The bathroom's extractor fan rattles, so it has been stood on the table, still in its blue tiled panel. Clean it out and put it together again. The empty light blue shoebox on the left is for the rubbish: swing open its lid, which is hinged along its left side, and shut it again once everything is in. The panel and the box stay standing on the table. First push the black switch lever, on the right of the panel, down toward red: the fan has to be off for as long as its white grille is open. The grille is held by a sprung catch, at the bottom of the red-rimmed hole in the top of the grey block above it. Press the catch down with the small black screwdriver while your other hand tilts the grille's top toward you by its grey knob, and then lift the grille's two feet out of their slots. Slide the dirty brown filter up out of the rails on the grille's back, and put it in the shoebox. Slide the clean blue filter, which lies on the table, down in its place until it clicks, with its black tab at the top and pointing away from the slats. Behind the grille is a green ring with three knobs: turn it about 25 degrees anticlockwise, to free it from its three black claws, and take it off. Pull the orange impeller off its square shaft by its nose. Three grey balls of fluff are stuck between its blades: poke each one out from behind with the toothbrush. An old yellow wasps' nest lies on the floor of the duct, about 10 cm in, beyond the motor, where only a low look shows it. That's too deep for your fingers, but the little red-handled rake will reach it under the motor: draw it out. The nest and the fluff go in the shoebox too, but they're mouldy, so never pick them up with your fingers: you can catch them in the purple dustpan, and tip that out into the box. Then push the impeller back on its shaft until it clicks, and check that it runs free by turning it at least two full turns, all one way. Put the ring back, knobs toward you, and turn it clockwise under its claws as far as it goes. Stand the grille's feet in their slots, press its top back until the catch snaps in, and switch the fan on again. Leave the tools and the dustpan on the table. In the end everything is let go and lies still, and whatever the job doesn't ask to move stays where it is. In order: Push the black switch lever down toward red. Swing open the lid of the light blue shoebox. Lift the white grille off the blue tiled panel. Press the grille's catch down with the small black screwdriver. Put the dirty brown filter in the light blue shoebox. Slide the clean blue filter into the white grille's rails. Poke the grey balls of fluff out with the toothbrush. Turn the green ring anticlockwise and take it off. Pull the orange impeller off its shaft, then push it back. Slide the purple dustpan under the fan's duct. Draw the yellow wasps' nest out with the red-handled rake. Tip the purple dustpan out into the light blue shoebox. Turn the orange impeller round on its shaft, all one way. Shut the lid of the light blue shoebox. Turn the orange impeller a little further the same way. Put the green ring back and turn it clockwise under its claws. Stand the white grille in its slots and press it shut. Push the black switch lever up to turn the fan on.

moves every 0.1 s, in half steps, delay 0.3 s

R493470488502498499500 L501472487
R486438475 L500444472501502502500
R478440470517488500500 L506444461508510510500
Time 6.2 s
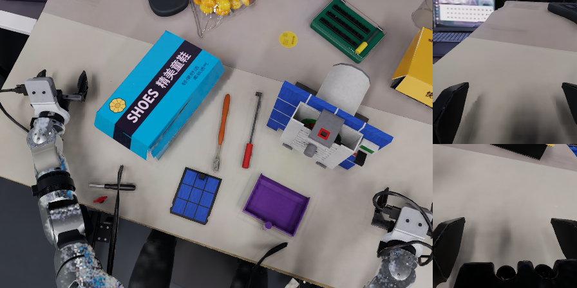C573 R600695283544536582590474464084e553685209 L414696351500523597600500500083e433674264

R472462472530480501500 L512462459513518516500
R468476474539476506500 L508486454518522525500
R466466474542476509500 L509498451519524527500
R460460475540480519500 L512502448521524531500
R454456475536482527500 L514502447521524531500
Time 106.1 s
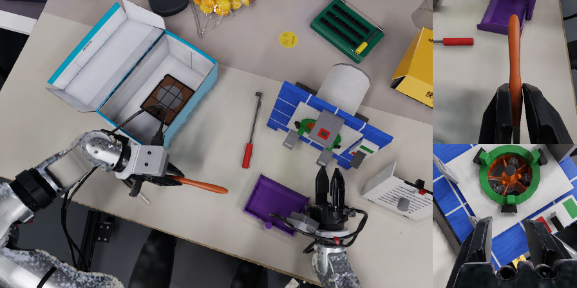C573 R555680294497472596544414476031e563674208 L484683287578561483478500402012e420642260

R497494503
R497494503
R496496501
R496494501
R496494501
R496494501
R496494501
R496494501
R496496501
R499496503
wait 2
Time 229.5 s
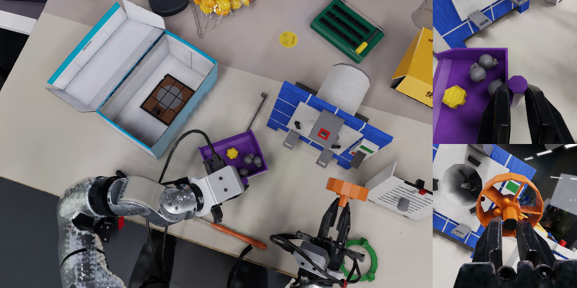C573 R556668277530477593577448463013e524693193 L515682289574556537538509408013e442668273

L494462573499468492490
L496460577499468492490
L496462572499470492490
L495466575500470494490
L494468578500468494490
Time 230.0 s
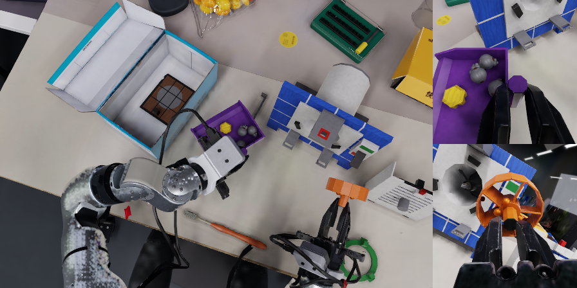C573 R556668277530477593577448463013e524693193 L514675302567553551556509418013e444665276

L495470575500470494490
L488472580499466496490
L483474584499462498490e541486512
L484478569499466498490e538490509
L474488560497464499490
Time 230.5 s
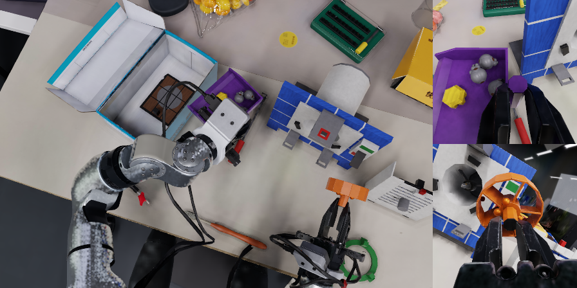C573 R556668277530477593577448463013e524693193 L514668317558551564572507431013e450660280

L460488558498456501490
L460494546496452500490
L457500534496452500490
L459494522492466484490
L464484518488480470490
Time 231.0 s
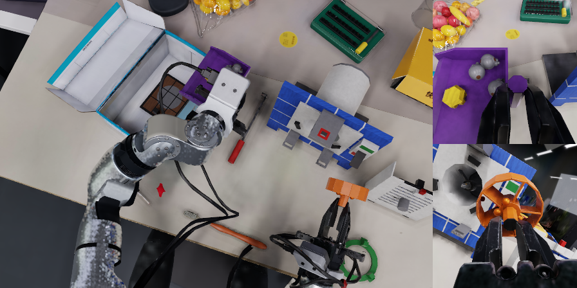C573 R556668277530477593577448463013e524693193 L510666330538553576587507452014e457658281

L468480517487490462490e483516494
L475476514488496459490e487518494
L476476511490498459490
L470476516491496461490
L471476513491498461490
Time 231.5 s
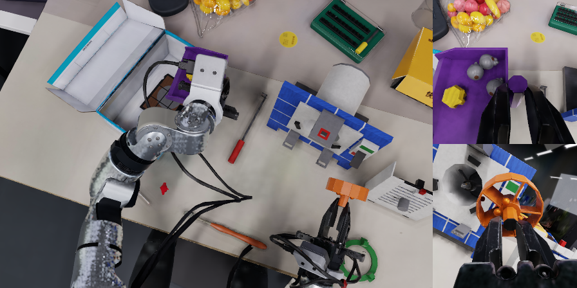C573 R556668277530477593577448463013e524693193 L503666334530555578595492469014e456660281

L476474511490500459490
L475482512488500459490
L475486512488500459490e495518493
L472490511488500459490e499522492
L470494512491500461490
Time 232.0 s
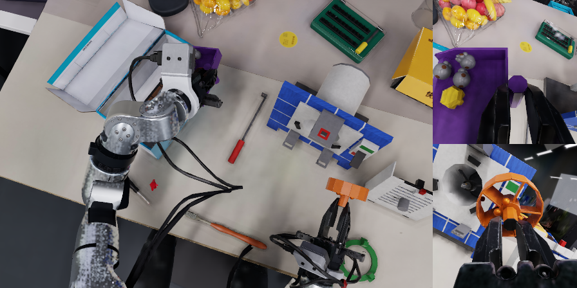C573 R556668277530477593577448463013e524693193 L497663337543551574589464472014e452663279

L462498513490498463490
L469498510491500461490
L471496509491500461490
L472494511490502459490e498510494
L470494512490502459490e501506497
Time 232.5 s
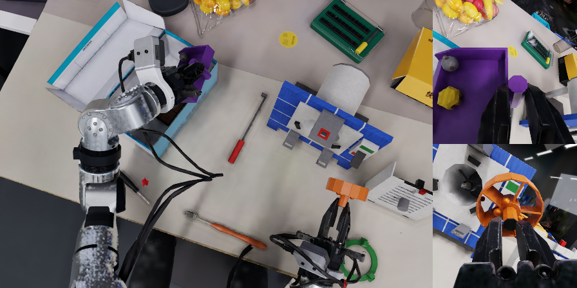C573 R556668277530477593577448463013e524693193 L491663339556544570576439477014e450667277

L468500510489502461490
L469500510491500465490
L473504508492500469490
L477500507494500474490
L484496504498500484490
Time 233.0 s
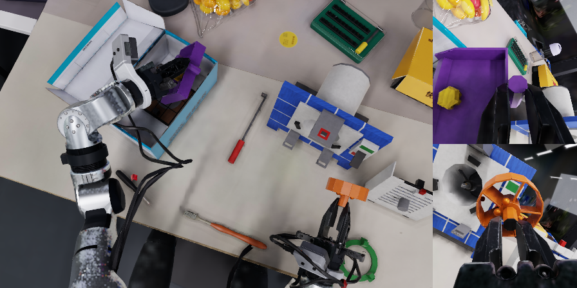C573 R556668277530477593577448463013e524693193 L485663341568532567555418483014e448668276

L486496503497500486490
L488498502497502486490e501496502
L484498504497502482490e499496503
L484498504496500480490
L490498502499500486490
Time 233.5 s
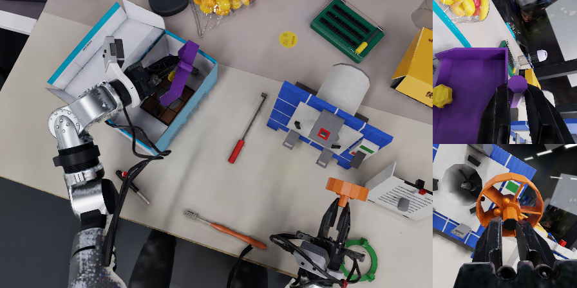C573 R556668277530477593577448463013e524693193 L481664342572525565542410488014e446669275

L494494502501500491490
L496496501
L496496501
L497494499
L499494498
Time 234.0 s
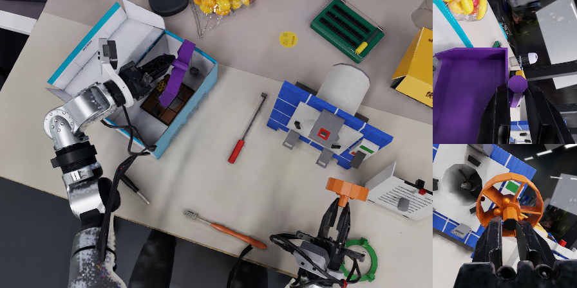C573 R556668277530477593577448463013e524693193 L479665343574519565533406490014e446668275

L499494498
L500492500
L502492499
L502492499
L501492497
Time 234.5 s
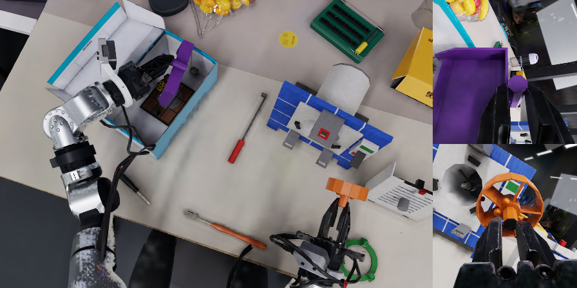C573 R556668277530477593577448463013e524693193 L479665343573519565533406491014e445668275

L501492497
L502492499
L502492499
L502492499
L502494499
L500494500
L500494500
L500494500
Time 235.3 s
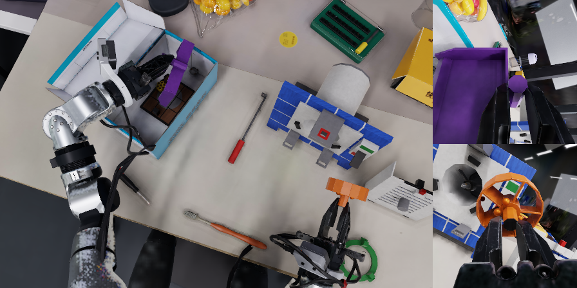C573 R556668277530477593577448463013e524693193 L479665343574519565532406491014e445668275

L501494497
L501494497
L500492500
L502492499
L502492499
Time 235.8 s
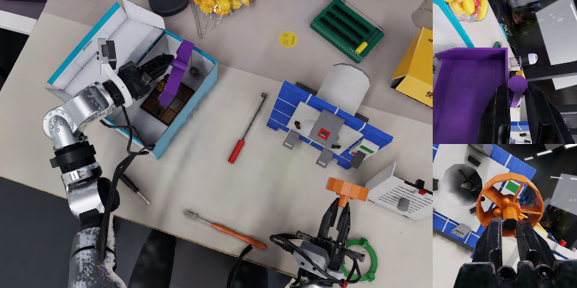C573 R556668277530477593577448463013e524693193 L479665343574519565533406491014e445668275

L502492499
L502492499
L502492499
L502492499
L502494499
L500494500
L500496500
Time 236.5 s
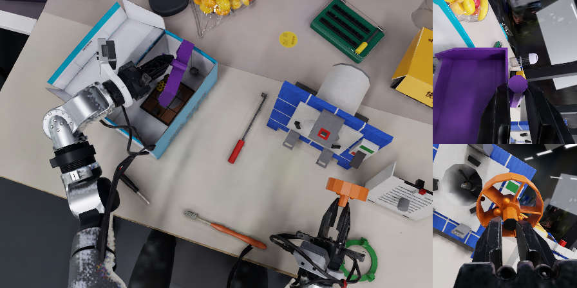C573 R556668277530477593577448463013e524693193 L479665343574519565533406491014e446668275

L500496500
R492498495509498490490 L513494495506500515490
R482498492519496478490 L527490492510500531490
R470498484532492477490 L536488488514500542490
R462496480538490483490 L538488487515500544490
R462492474539486500490 L537488485516500545490
R463490471535480512490 L540486487516500545490
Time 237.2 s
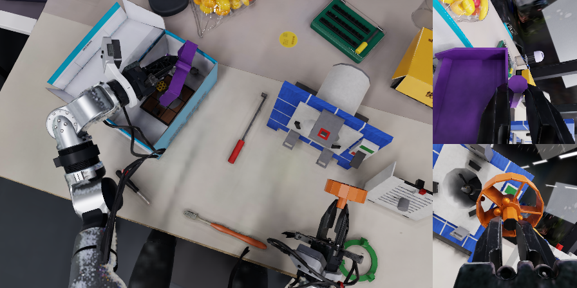C573 R555667276527469591574446460013e525693191 L481664342572524565542410488014e447668276

R473488474527476524490 L537482485514500546490
R482488475523474532490 L537482485514500546490
R490492480518476536490 L535480486514500546490
R492494486515474537490 L535478486514500546490
R495498491513474538490 L538482481516506541490
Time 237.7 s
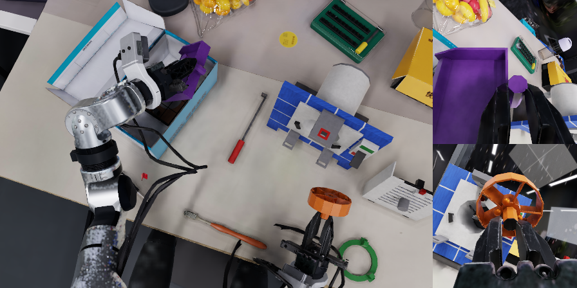C573 R547665271518448584580459457013e526692189 L489660340561539569569431478014e454667278

R495500493511474539490 L540486476520512535490
R497502497509474539490 L542496464522524524490
R496500500507474540490 L545500455525532516490e483514494
R499502503506474538490 L545506446525538510490e470524490
R498500505506474538490 L547510439524540508490
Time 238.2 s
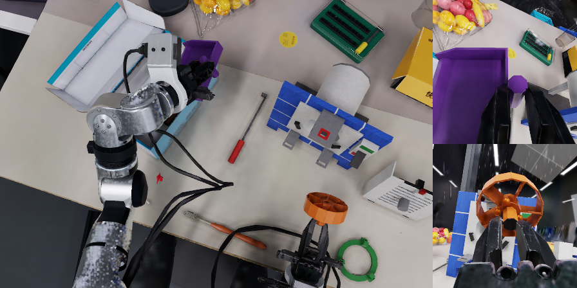C573 R545664268517444581595486471013e528691188 L497656336552546572584456467014e459663280

R501500508506474538490 L549510432522542507490
R502502510504474539490 L540516431523540508490
R501504514503472540490 L529526431519540510490e459520484
R500506517500472539490 L522530429519540510490e450516481
R502506521498474539490 L515534430514540509490
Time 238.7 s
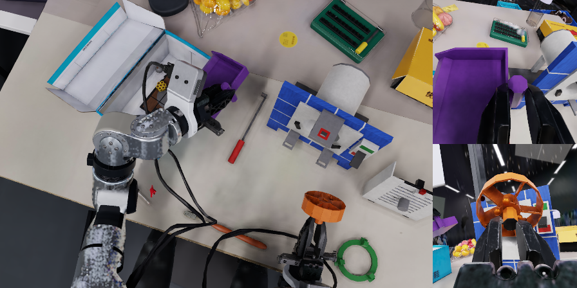C573 R545665269517445582598515490013e531690188 L507657323569538561572470437014e454667278

R501508525496474538490 L516536425514542508490
R501506519497482525490 L503524458510524505490
R502508521494484524490 L496528461509522507490e454498481
R502508527491482527490 L493534454508526510490e446494478
R501504523493486522490 L493528464507520508490
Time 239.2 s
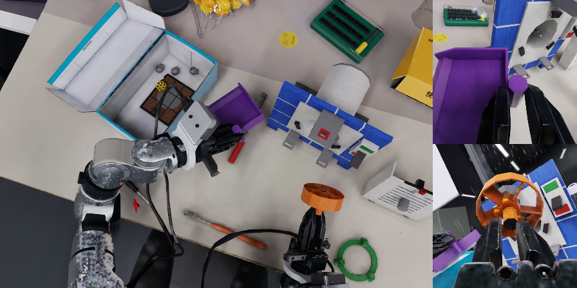C573 R545666274516450585590542508013e535690189 L511665306583538540549483415014e446671273

R502504527488488524490 L499526458508526503490
R502504533482490526490 L490532457508528505490
R503502529485490521490 L486530469507520508490
R500504532479498519490e504504520 L487526466509524507490
R499506537473502519490e502508527 L484534459509528507490
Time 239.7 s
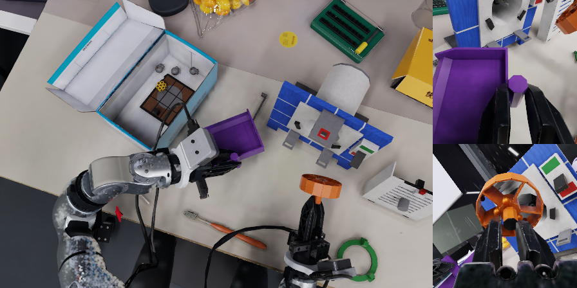C573 R545668279515459590580558513013e538690192 L510673294587543523531489405014e437671269

R501500530479504512490 L485530472509520507490
R496504529476510509490 L486530469511524506490
R494508534471518509490 L484536463512530508490
R491502527481514505490 L484532476509520507490
R490508525482520503490 L488534479511524506490
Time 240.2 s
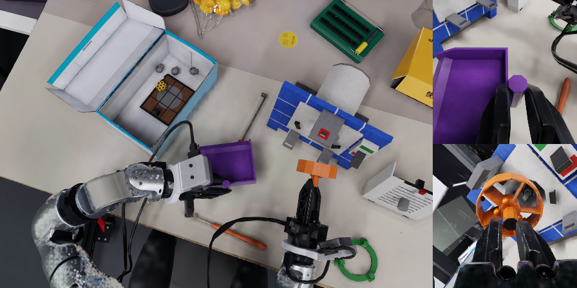C573 R544669286519477595570571503013e540691197 L507681284587549505510493401014e430670264

R494510524481524501490 L486540480509526507490
R492504524485522499490 L483540485508522510490
R498510522486522497490 L489538500506510504490
R498508522489522498490 L494536507
R498506522490522497490 L495538510504498500490
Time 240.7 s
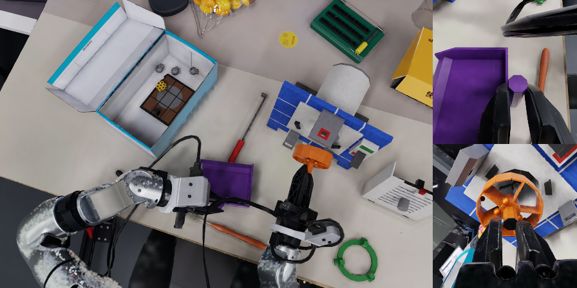C573 R542670292533493594564574483013e535693207 L504689275583554488488498401014e426669261

R499506520492518495490 L497530510
R503504518496512495490 L496518512
R507500517499506496490 L496508512
R510496515 L498502511
R513494516 L498502511
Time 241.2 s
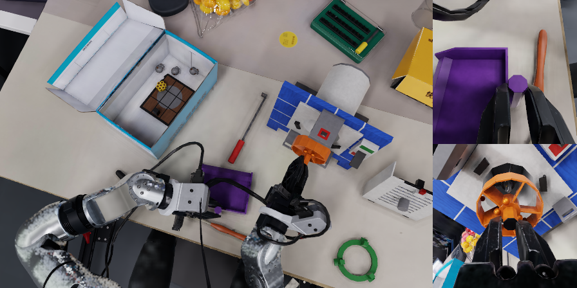C573 R542673296546501589561572468013e530694215 L503696274582556485483498402014e426670259

R509494518501502497490 L498502511
R507496517 L498502511
R504496511 L498502511
R505494507 L498502511
R501492504 L498502511
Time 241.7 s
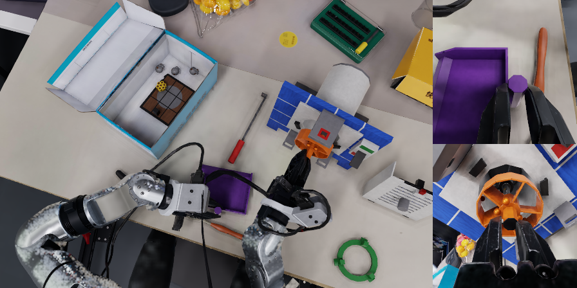C573 R543673299548501587561571465013e530694218 L503697274582556485482499402014e426670259

R501492504 L498502511
R501492504 L498500511
R500492504 L497500510
R501492504 L498498505
R499492503 L497498503
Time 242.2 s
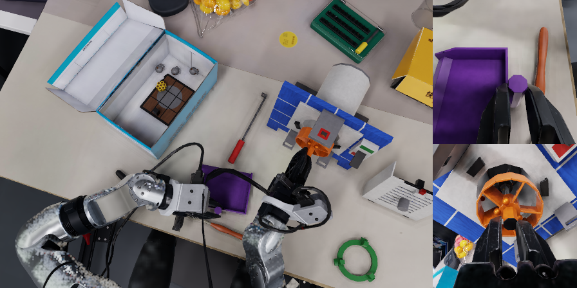C573 R544673300549501587561571465013e530693218 L503697274582556485483499401014e426671259

R501492502
R501492502
R501492502
R501492502
R501492502
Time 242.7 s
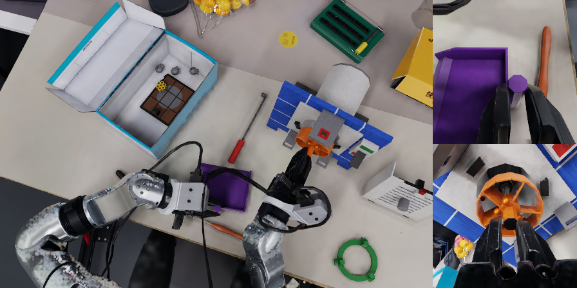C573 R544673300549501587561571465013e530693218 L503697275582556486484499401014e426671259

R501492502
R501494502
R501496502
hold
hold
hold
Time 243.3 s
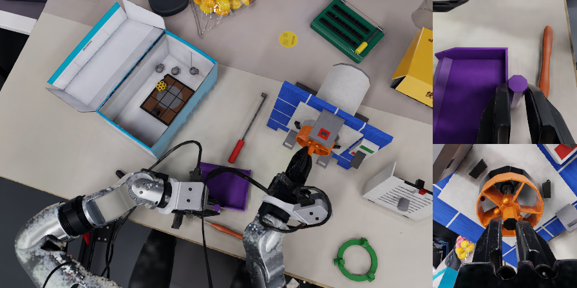C573 R544673300549500587562571466013e530693219 L503697275582556487484500401014e425670259

hold
R501498504 L500500500500500500525
R504498505498498501490 L500500500500500500525
R504500505 L500480500500500500520
R501504502 L498460501
L497446499
L496444500
L497462499
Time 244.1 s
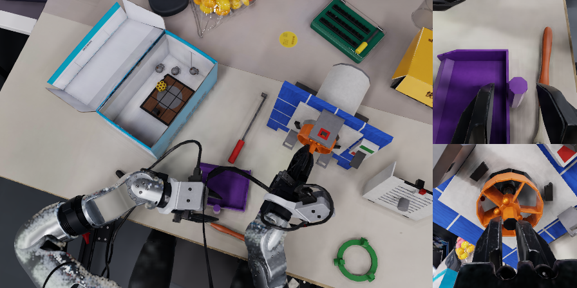C573 R545672301548500588562571466013e531693219 L503695275582556487484500401037e425670259

L499482498
L485478510491486499540
L470462522484474498540
L451452530477464496532
L444450533476462492512
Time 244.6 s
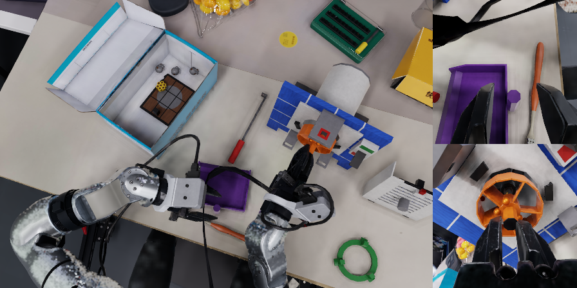C573 R544672301548500588562571466013e531693219 L502687275582556487485500401044e424666261

L435454536477460490500
L432456541480460486500
L429462543481460484500
L427464544482462481500
L427472544483462479500
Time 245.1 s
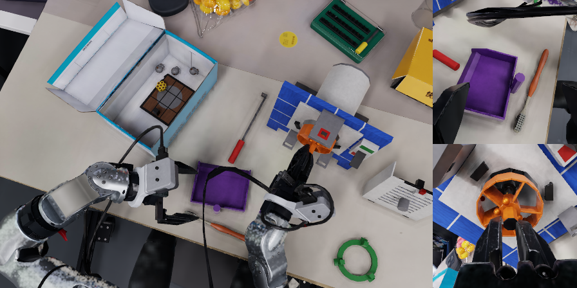C573 R544672301548500588562571466013e531693219 L491679281585553500509484402082e419662255

L427476544483462479500
L429482543485460478500
L429488543485460478500
L432492541484462476500
L435494542484464474500
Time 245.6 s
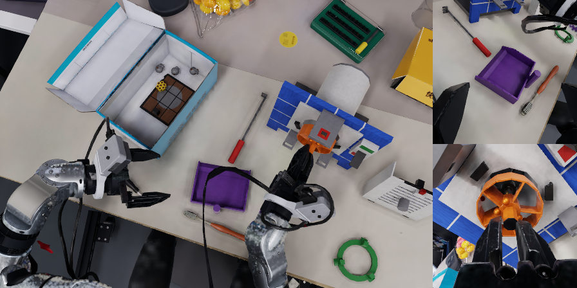C573 R544672301548500588562571466013e531693219 L476674289589543518533468411082e415663245

L437498542484464474500
L439502541483462472500
L441504540483462472500
L439504541483464472500
L441504542483464472500
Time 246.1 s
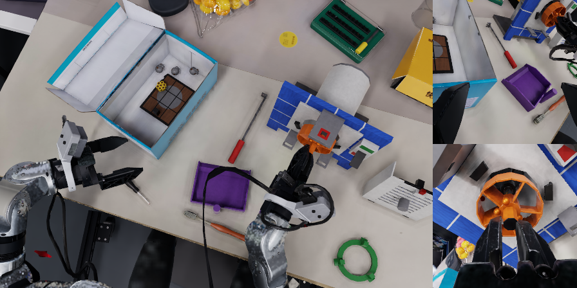C573 R544672301548501588562571466013e531693219 L462673298587530539549452427082e415667240

L441506542483464472500
L443508541483464472500
L441508542483464472500
L441510540481464473500
L441512540481466473500
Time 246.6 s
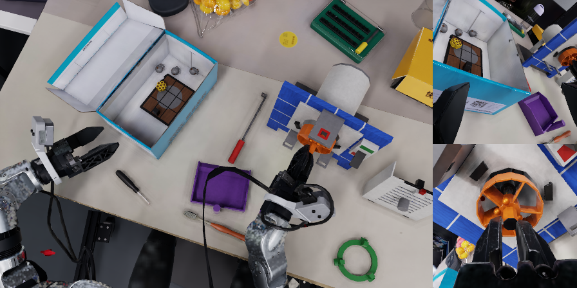C573 R544672301548501588562571466013e531693219 L450674307578520559555435448082e417670240

L442514538481466473500
L442514538479466474500
L442516533477466475500
L446516527478468476500
L463510516485478482500
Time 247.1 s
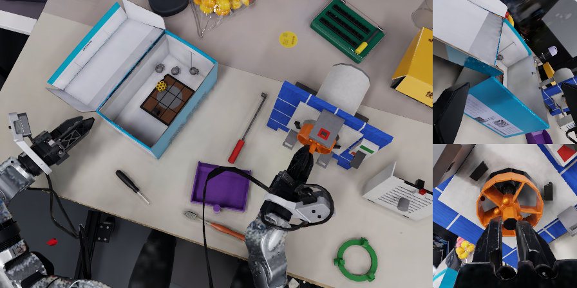C573 R544672301548501588562571466013e531693219 L437676317563515576553420472082e419672243

L470510512485482484500
L473512508486484486500
L475512508486484486500
L481508505489488489500
L488508502489492489500
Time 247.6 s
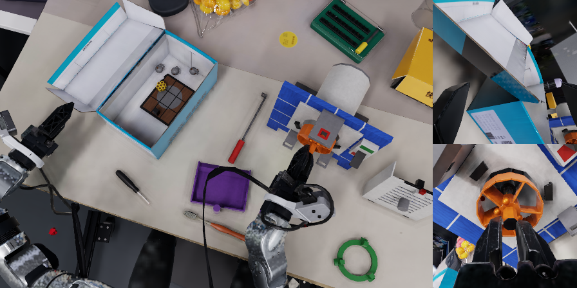C573 R544672301548501588562571466013e531693219 L427679322549519585546411493082e420673246

L489508500489492489500
L489508500489492489500
L491508499490492491500
L491510499490492491500
L495504498493494492500e511510511
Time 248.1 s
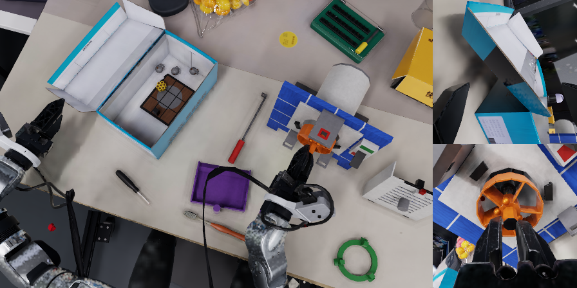C573 R544672301548501588562571466013e531693219 L422681323541523588539408506082e421673247

L499500498498498494500e511508511
hold
L501506497
L506502498
L506502500
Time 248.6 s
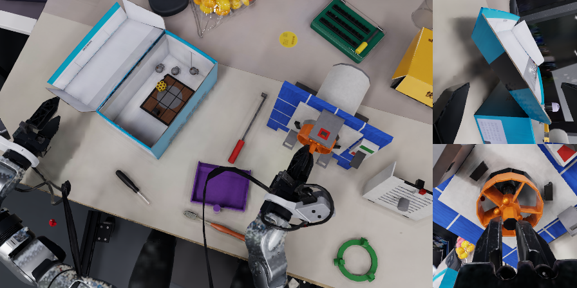C573 R544672301548501588562571466013e531693219 L420682323538525589534407512082e423675248

L506500500
L506500500
L506500500
L506500500
L506500500
L506500500
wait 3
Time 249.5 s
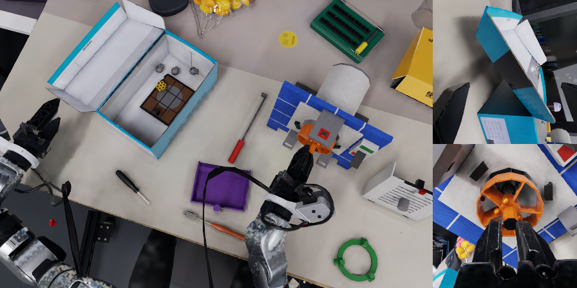C573 R544672301548501588562571466013e531693219 L420683323538526589534407512082e423675248

R503500503
R504500505
R507500506
R505498509501498497490
R505498509
R505498509
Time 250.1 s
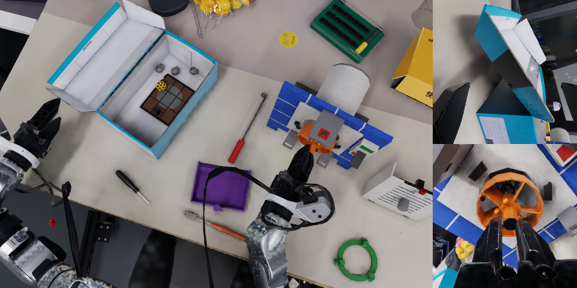C573 R545672301548501588561571466013e531693219 L421683323538525589534407512082e423675248

R505498507
R503496507
R503498507
R503496507
R505498509
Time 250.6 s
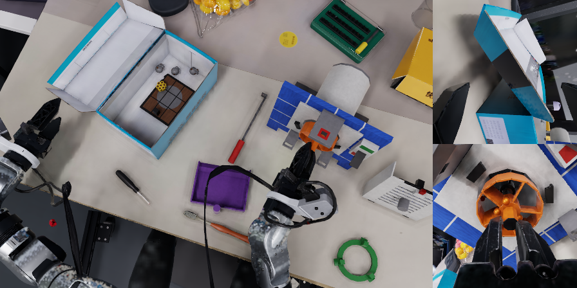C573 R546673302547500588562571466013e532693220 L421683323539525589534407512082e423675248

R506496510
R506498510
R506496510
R506498510
R507498512
